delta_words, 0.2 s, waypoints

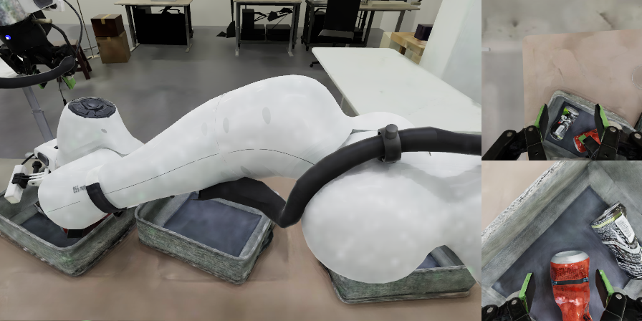R -384 511 462, -43 89 10, -32 -26 91, 79. L -424 253 647, 0 93 38, 100 0 -1, 62. Camera 553, 1 59 81, 100 -1 0

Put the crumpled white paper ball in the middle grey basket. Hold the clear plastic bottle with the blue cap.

R right 16 up 46 away 3 tipnear 2 cw 3 tipright 1 close 1 L right 0 tipaway 0 open 1
